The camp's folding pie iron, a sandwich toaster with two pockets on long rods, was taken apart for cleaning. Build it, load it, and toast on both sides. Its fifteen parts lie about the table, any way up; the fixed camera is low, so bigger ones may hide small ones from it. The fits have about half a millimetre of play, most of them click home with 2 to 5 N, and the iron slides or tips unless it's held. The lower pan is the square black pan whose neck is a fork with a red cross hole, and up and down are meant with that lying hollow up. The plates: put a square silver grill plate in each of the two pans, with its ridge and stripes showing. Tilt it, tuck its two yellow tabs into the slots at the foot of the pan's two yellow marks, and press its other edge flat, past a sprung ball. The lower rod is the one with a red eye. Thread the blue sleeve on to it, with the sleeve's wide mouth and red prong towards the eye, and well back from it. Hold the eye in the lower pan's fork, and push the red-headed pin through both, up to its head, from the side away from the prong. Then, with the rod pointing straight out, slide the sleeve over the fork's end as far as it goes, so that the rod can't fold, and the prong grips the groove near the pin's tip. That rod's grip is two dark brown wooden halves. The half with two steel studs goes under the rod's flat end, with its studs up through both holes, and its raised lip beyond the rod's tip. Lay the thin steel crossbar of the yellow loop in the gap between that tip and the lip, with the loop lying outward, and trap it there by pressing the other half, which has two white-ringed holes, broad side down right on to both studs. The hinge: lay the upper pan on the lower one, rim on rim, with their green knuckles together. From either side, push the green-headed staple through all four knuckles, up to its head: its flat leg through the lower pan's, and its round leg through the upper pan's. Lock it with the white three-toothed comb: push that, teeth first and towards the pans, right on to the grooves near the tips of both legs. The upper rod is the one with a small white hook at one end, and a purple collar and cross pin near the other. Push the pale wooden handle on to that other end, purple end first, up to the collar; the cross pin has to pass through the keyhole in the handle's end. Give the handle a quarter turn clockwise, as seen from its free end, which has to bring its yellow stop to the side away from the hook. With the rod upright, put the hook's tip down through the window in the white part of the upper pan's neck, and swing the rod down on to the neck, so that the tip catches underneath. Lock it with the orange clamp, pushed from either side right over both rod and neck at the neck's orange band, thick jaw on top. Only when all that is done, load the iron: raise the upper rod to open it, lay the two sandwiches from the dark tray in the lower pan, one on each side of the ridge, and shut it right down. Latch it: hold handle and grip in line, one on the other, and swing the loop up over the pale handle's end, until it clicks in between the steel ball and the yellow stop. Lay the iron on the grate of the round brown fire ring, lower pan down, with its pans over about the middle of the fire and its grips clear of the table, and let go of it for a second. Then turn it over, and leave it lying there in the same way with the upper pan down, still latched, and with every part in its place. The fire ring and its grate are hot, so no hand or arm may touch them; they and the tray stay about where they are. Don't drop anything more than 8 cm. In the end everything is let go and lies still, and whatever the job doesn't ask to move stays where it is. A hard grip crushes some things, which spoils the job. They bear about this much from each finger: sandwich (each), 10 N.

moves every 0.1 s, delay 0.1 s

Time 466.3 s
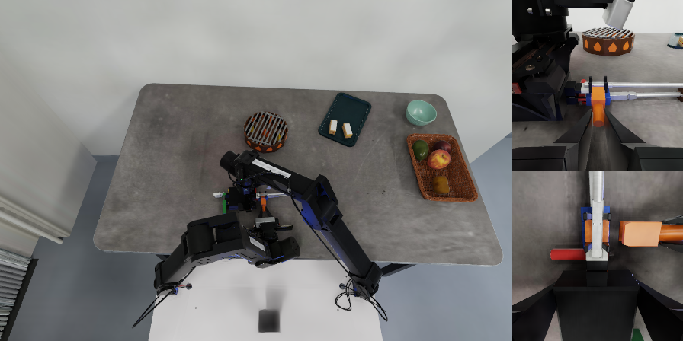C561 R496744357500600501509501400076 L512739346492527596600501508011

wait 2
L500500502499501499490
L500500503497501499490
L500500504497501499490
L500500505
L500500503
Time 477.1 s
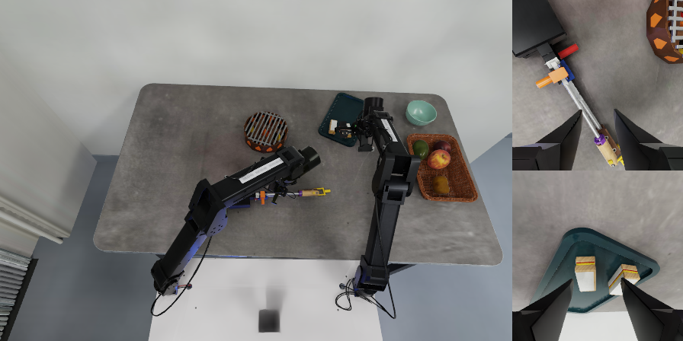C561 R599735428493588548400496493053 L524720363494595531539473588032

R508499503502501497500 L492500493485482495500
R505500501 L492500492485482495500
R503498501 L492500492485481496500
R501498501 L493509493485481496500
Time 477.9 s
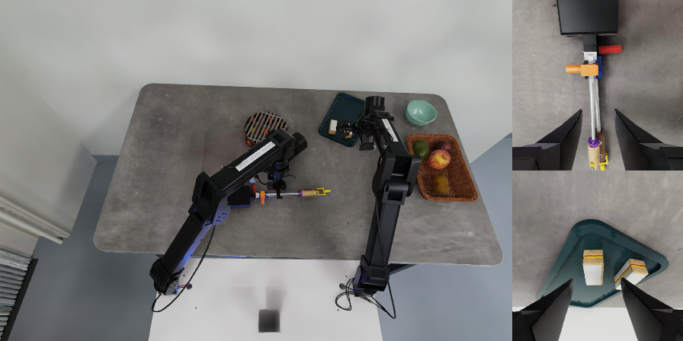C561 R601734430496587550400499494053 L520725361499600501498499600032

L500511499
L499510498
L500507498499498500500
L500507498
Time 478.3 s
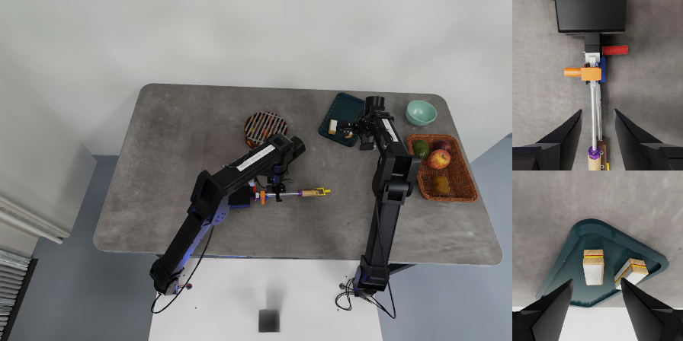C561 R601734430496587550400499494053 L520729361500600500497500600032

L499507498
L499508498
L499505498
L499501498
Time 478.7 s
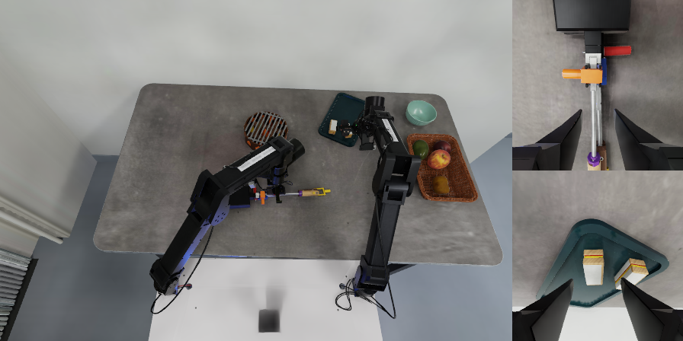C561 R601734430496587550400499494053 L520732360499600500496500600032

L499499498
L499499498
L499500498
L499500498
L499500498
L499500498
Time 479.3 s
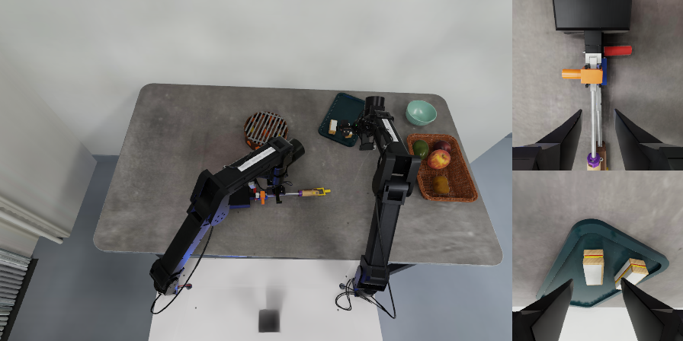C561 R601734430496587550400499494053 L520732360500600500496500600032

hold
hold
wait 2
L500498498500500499500
L500496497500501498500
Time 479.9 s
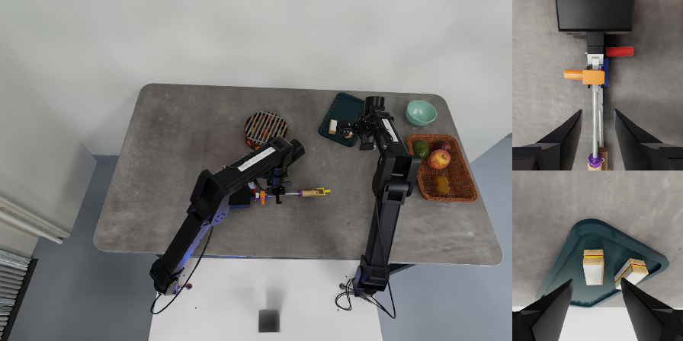C561 R601734430496587550400499494053 L520732360499600499495501600032

L501503498
L501511500
L501515501
L502512502
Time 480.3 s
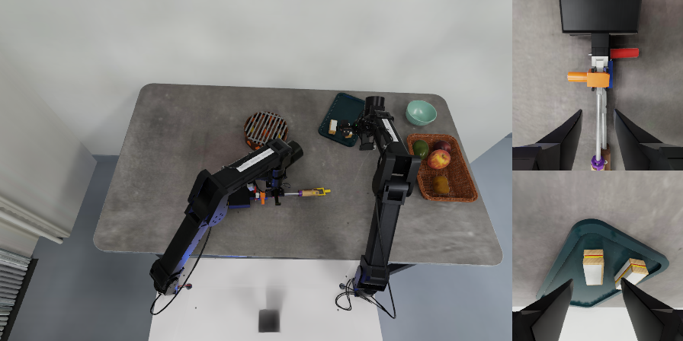C561 R601734430496587550400499494053 L520734359501600499495501600032

L502510502
L501510501
L501508501
L501508501
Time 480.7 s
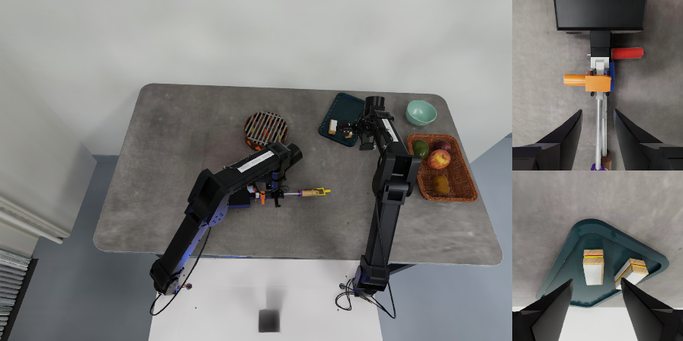C561 R601734430496587550400499494053 L520737359501600499495501600032

L501509501
L500509501
L501506501500501500467
L500504501500501501467
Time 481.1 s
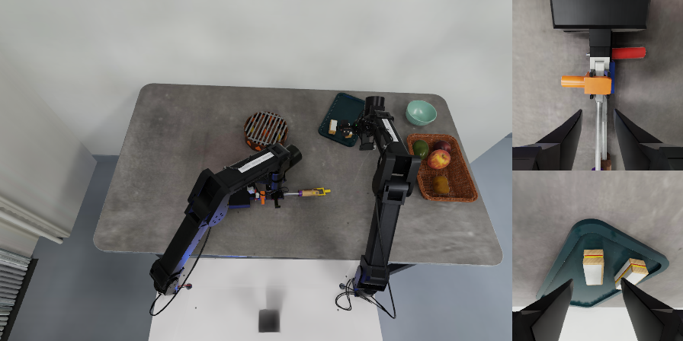C561 R601734430496587550400499494053 L520739359501600500495500600026

L500504501500501501480
L500504500500501501494
L500504500500501501494
L500504500500501501494
L500503500
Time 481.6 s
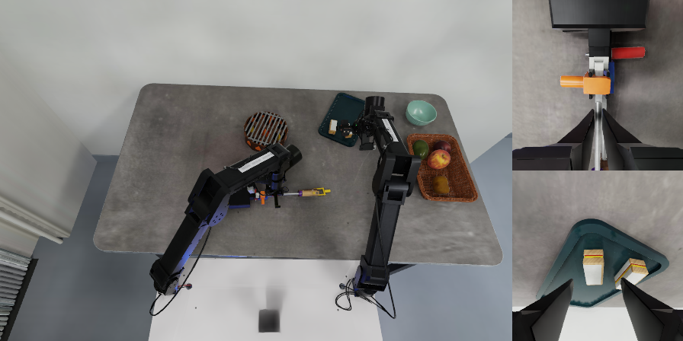C561 R601734430496587550400499494053 L520739359501600500496501600006

L500503501
L500503501
L500502501
L499502500
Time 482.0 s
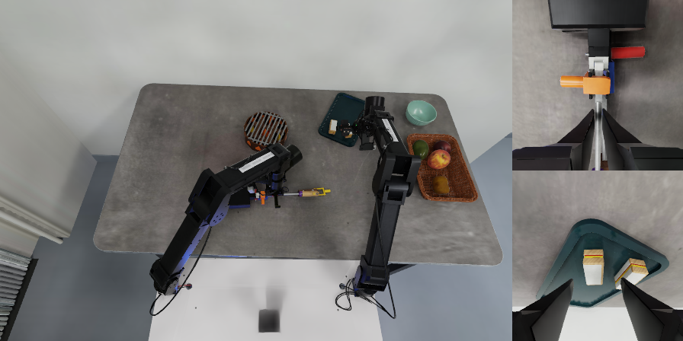C561 R601734430496587550400499494053 L520739359501600499497501600006

L499502500
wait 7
L500498500500500498494
L500495500500500497494
L499490500500500494494
L499486500500500491494
L498475500500500484494
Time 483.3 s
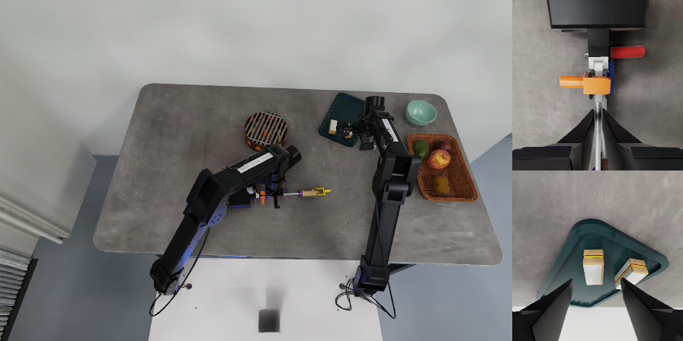C561 R601734430496587550400499494053 L520739359504600501497500600006

L496465500501500479494
L494458500501500476494
L492458499501501476494
L489460499502501477494
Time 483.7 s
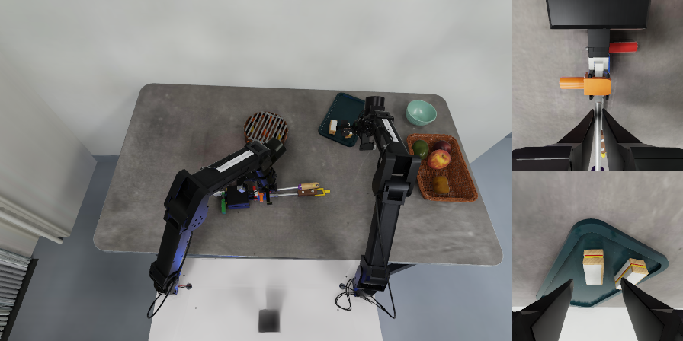C561 R601734430496587550400499494053 L518729359528596501496500600006

L487461498502501477494
L485462498502501477494
L483463498502501477494
L481465498503501477494
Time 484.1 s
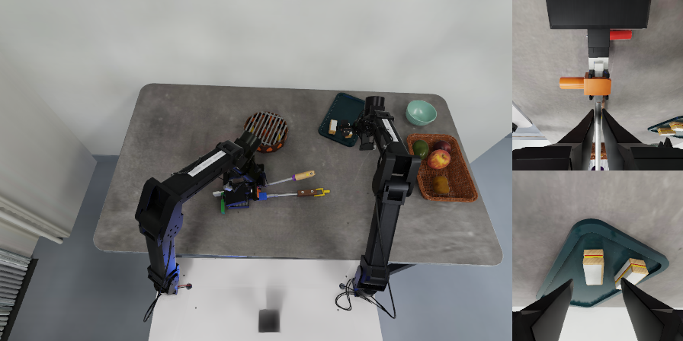C561 R601734430496587550400499494053 L513718359553585503496499600006

L478466498503501477494
L476468497503501477494
L475470497503501478494
L475475497503501480494
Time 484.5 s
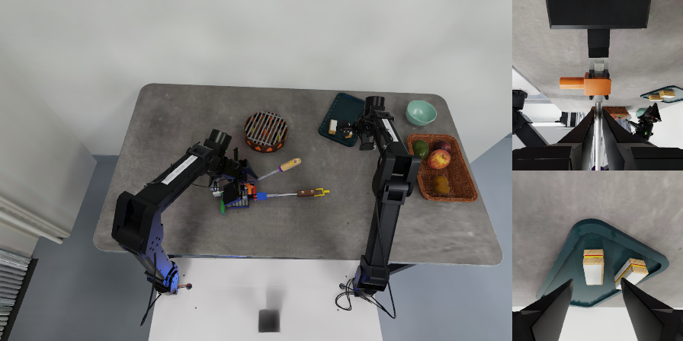C561 R601734430496587550400499494053 L505708358575566504496499600006

L478479497503501482494
L481482498503500486494
L489487498502500492494
L490490498502500493494
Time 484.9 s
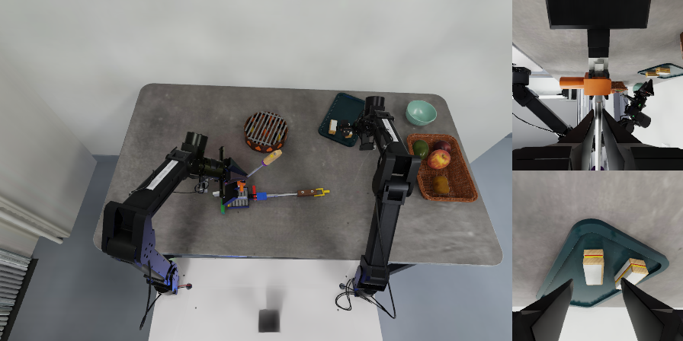C561 R601734430496587550400499494053 L498702358587549505496498600006

L489490498502500493494
L489490498502500493494
L491492498502500494494
L491492498502500495494
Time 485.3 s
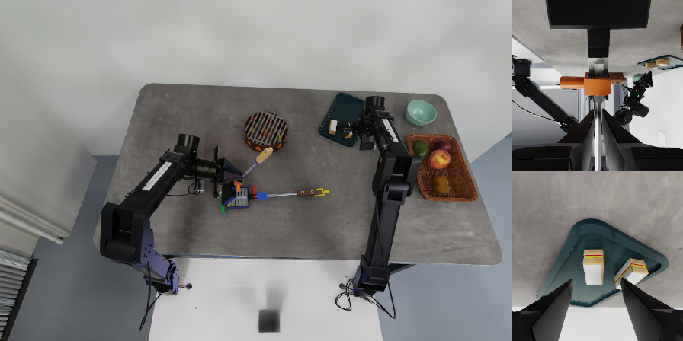C561 R601734430496587550400499494053 L494700357591541505496498600006

L491492498502500495494
L491492498502500495494
L493493498502500497494
L496494498
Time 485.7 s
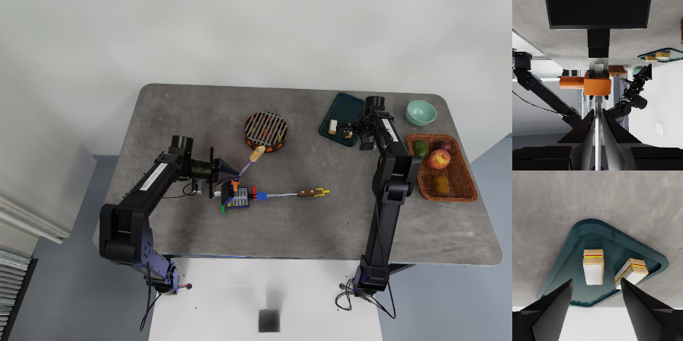C561 R601734430496587550400499494053 L492699357594535505496498600006

L498495498
L498495499
L498495499
L499496499
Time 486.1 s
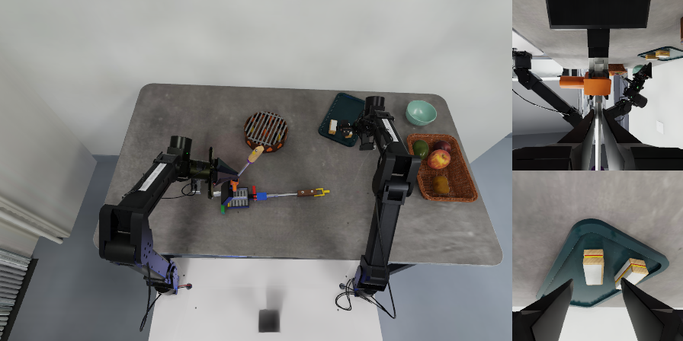C561 R601734430496587550400499494053 L491699357594534505496497600006

L499497500
L500497500
L500498500
hold
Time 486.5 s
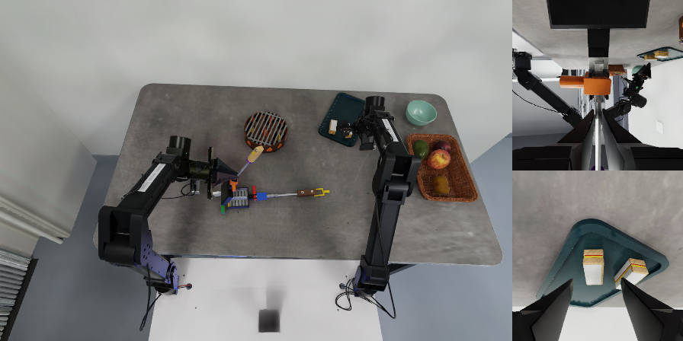C561 R601734430496587550400499494053 L491699357594535506495497600006

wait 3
R501505503500500500495
R502508506500500500495
R502511507500500500495
R502513504499500500495
R502511504499500500495
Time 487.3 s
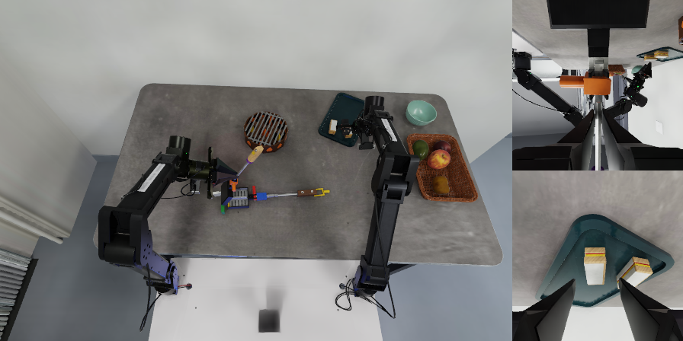C561 R601735432497586551400499494047 L491699357594535506495497600006

R502509504499499500495
R501510503499499500495
R500511502499499500495
R499510502
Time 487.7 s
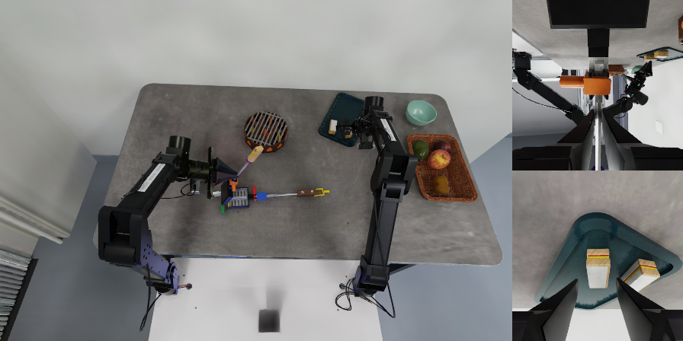C561 R602738433497586551400500494041 L491699357594535506495497600006

R499507501499500500495
R499505500499500500495
R499505500499500500495
R500505499499500500495
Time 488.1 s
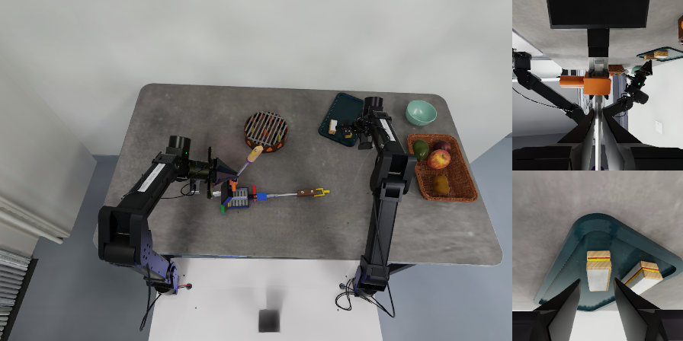C561 R602738434497586551400500494035 L491699357594535506495497600006

R500506499
R500504499
R500504499
hold
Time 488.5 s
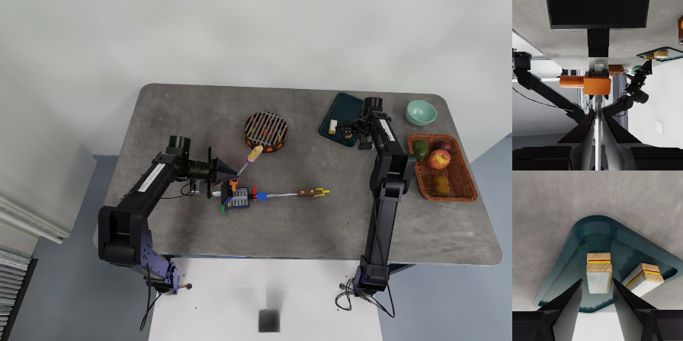C561 R602739434497586550400500494032 L491699357594535506495497600006

hold
R500500500500500500495
R500500500500500500495
R500500500500500500495
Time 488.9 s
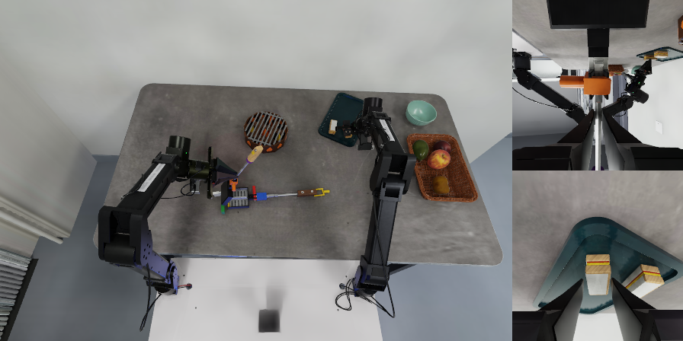C561 R602740434497587550400500494029 L491699357594535506495497600006

hold
hold
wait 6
R498489500500499500500
R495479500500498500500
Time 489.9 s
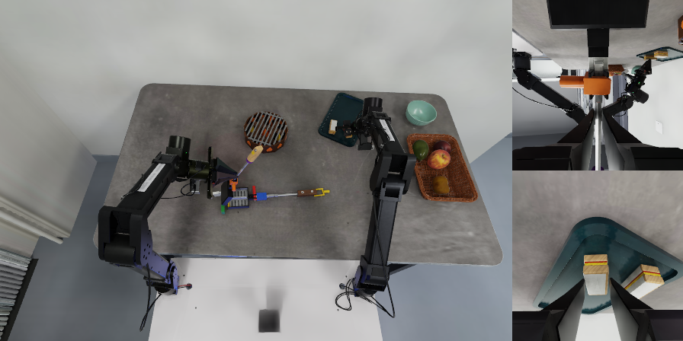C561 R602739434497587550400500494026 L491699357594535506495497600006

R483470500501494499500
R471466500502490498500
R457462499502485497500
R452460497503483496500
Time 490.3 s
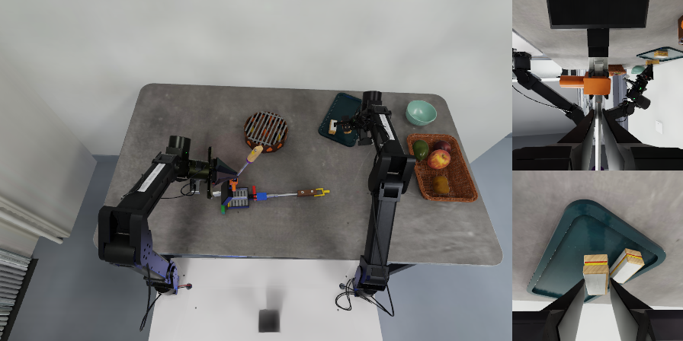C561 R596731434495587550401501487026 L491699357594535506495497600006

R452460493503482496500
R453460491503483496500
R453461487503482496500
R452463483502482496500
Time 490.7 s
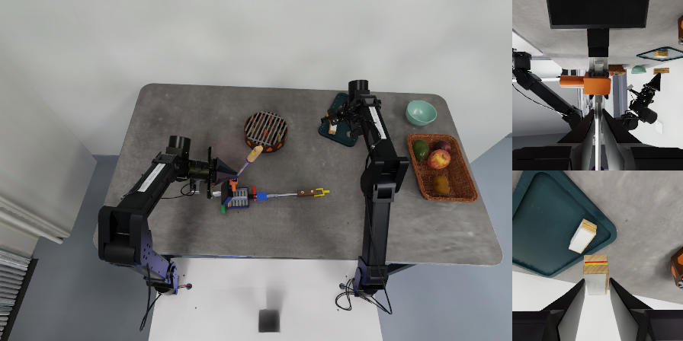C561 R579717432488585551406507467026 L491699357594535506495497600006

R457474480501482498500
R462484478500483499500
R468491479499485499500
R470494478498485499500
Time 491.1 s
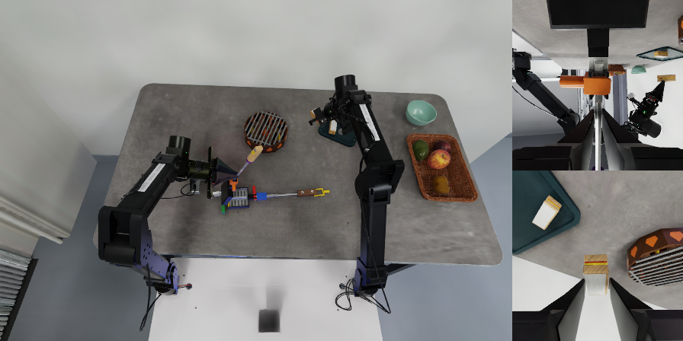C561 R563709426480585548415509448026 L491699357594535506495497600006

R468494476498484500500
R468494475499485501500
R470494474499485501500
R470494474499485501500
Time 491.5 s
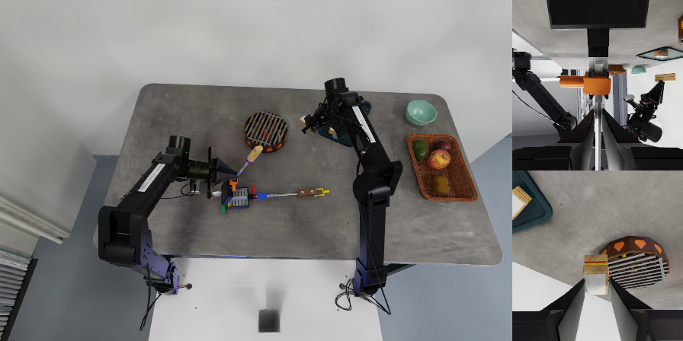C561 R552709417472587540426507433026 L491699357594535506495497600006

R472494475499485501500
R472495472499485501500
R473495469499484501500
R475494470500485501500
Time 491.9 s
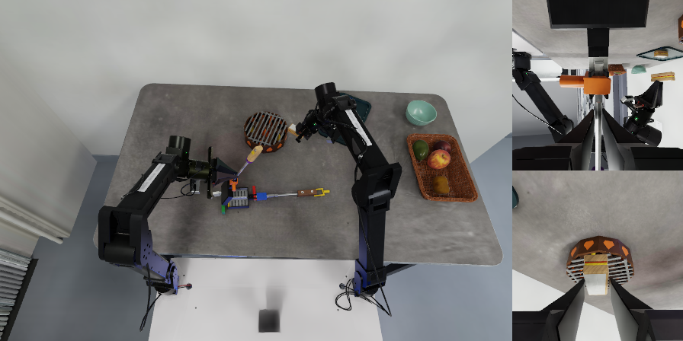C561 R542709408465588532439505421026 L491699357594535506495497600006

R475494469500485501500
R476494468500484501500
R477494469500485502500
R479495467499485502500
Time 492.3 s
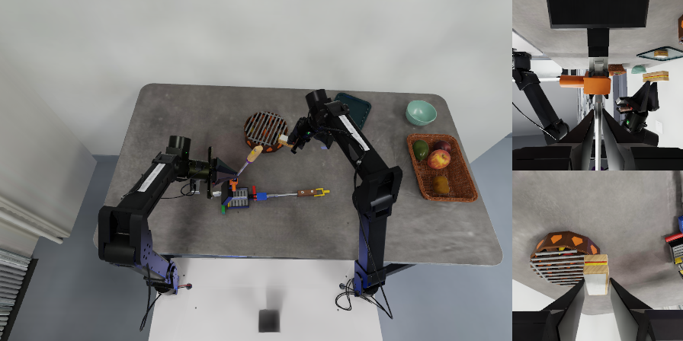C561 R533708396459588524454503411026 L491699357594535506495497600006

R480495466499485502500
R480495466500485502500
R478497467500485502500
R477499467500485502500
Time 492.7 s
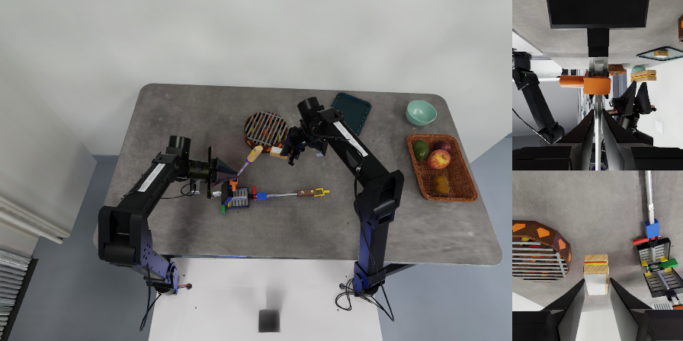C561 R525708383454588513473500404026 L491699357594535506495497600006

R478501469500485503500
R475506477500488502500
R471511485501490502500
R468516488502491501500
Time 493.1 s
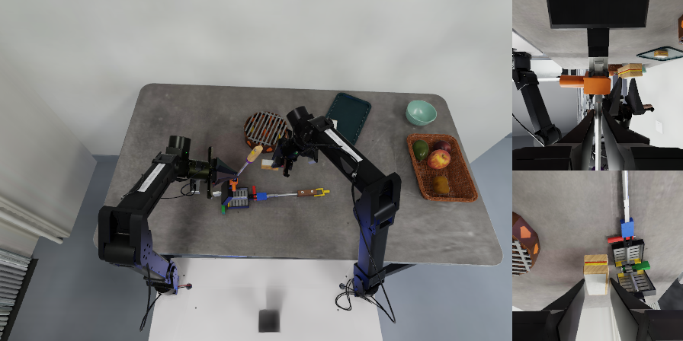C561 R517711374451587505486498401026 L491699357594535506495497600006

R468519487501492501500
R469519488501493501500
R470519489501494501500
R471519488501494501500
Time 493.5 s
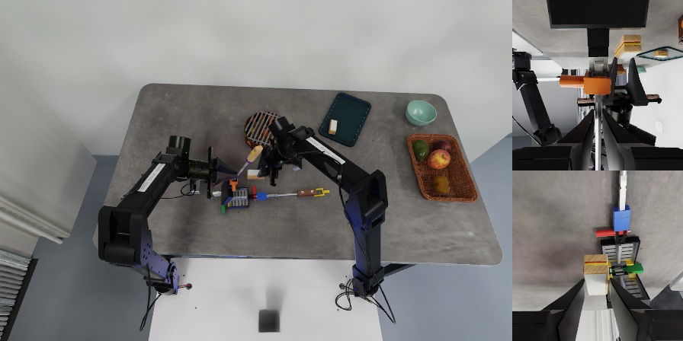C561 R505719369450587500497498400026 L491699357594535506495497600006

R473517487501495501500
R477515489501496500500
R483511492501497500500
R489510495
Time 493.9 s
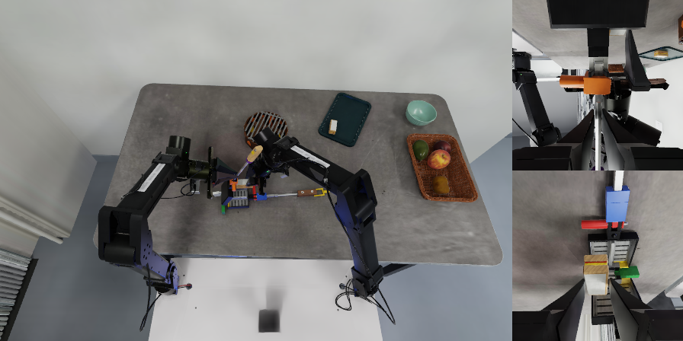C561 R496726364450587497504499400026 L491699357594535506495497600006

R492510497
R494510498501499501500
R495508498
R496505498
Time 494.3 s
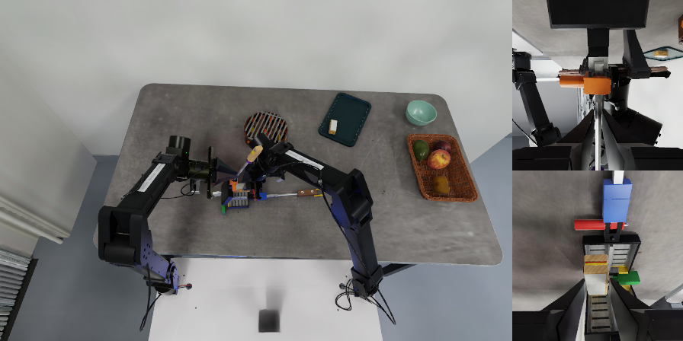C561 R494731363450587496506499400026 L491699357594535506495497600006

R495504498
R495505498
R496505498500499500500
R497504499
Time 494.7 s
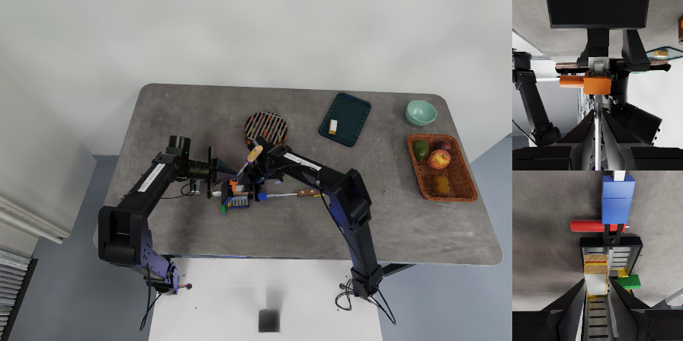C561 R492733362450587496506499400026 L491699357594535506495497600006

R498501499
R498498500
R498497500
R498497500
R498497500
R499497500
R499497501
R499498501
hold
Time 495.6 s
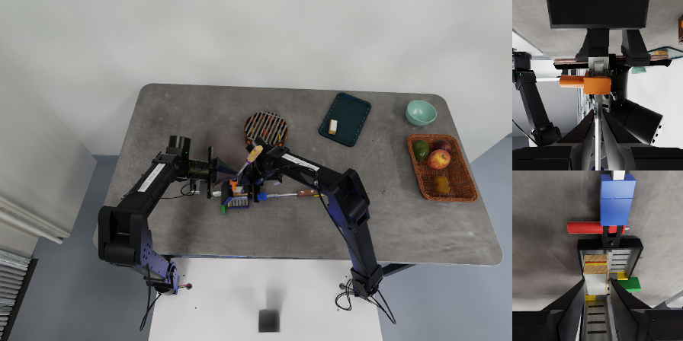C561 R492735362450587496507499400026 L491699357594535506495497600006

hold
hold
R499501501500502501500
R497502502500503503500
R498505502500503502500
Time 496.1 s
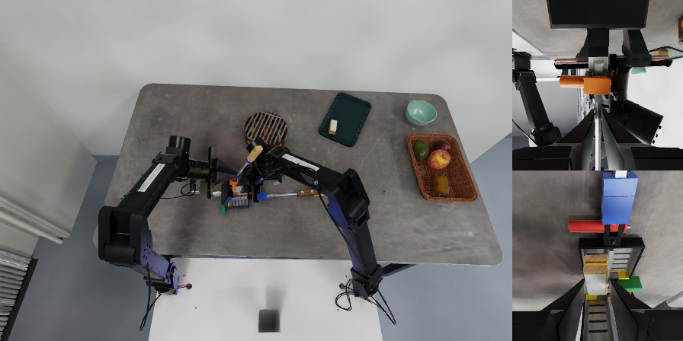C561 R491735362450586496506499400026 L491699357594535506495497600006

R499506501
R500504501
R500506500
R500508500
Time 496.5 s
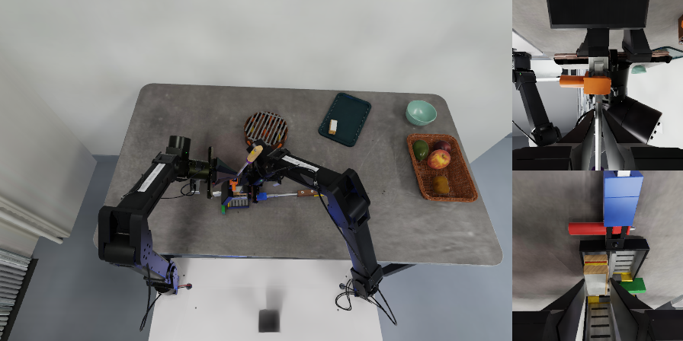C561 R491736363448586498504500400026 L491699357594535506495497600006

R500508499
R500508499
R500508500
R500506499
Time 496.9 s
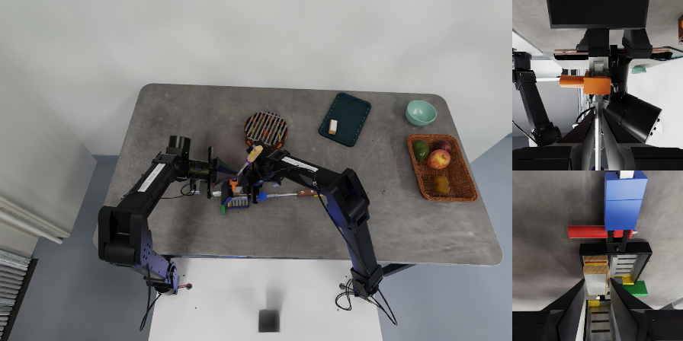C561 R491738363448585498504500400026 L491699357594535506495497600006

R501505499
R501503499
R501503499
R501503499
R501502499
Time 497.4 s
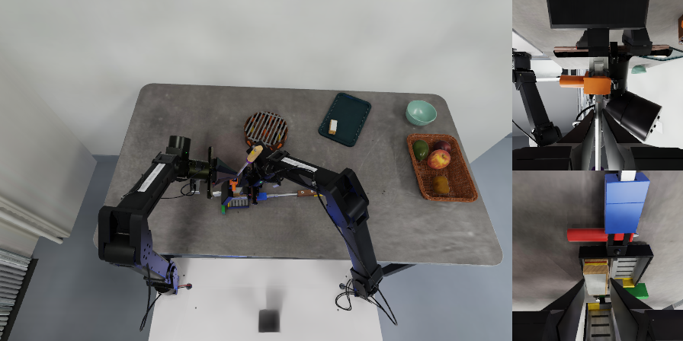C561 R491739363448586498504500400026 L491699357594535506495497600006

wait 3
R500500500
R500499500
R500499500500500500505
R500499500500500500505
hold
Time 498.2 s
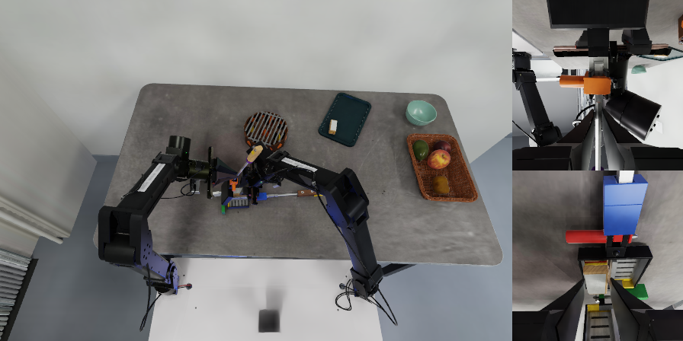C561 R491739363448586498504500400028 L491699357594535506495497600006

hold
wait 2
R504490503501499500500
R508480505503498500500
R514476514508496500500
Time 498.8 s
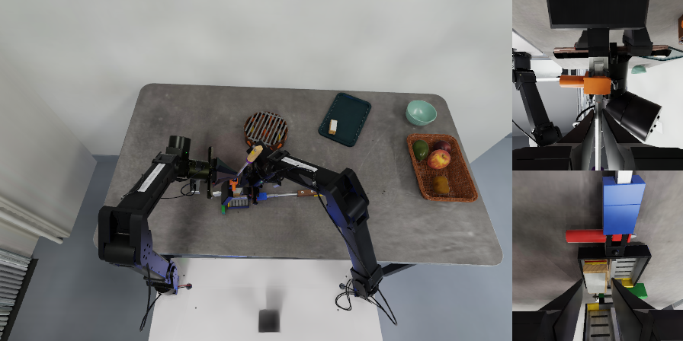C561 R491738363449586498504500400030 L491699357594535506495497600006

R517477522512494499500
R520485529516491497522
R523490532517490496522
R516493523513492497514
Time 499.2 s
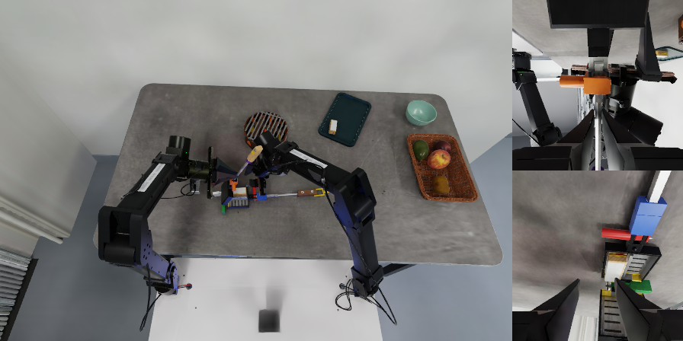C561 R497730371449586506512513402044 L491699357594535506495497600006

R516493523514492496500
R518492526516491495500
R516492523513493496500
R519493526514493495500
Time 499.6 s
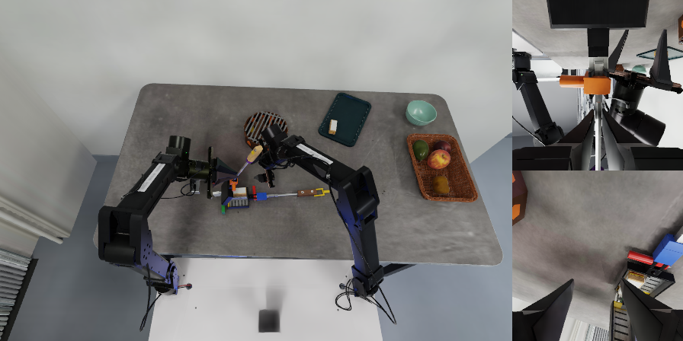C561 R503729379453587515521527406052 L491699357594535506495497600006

R522494529516491494500
R517494523514492495500
R519495525514492494500
R522496528515491492500
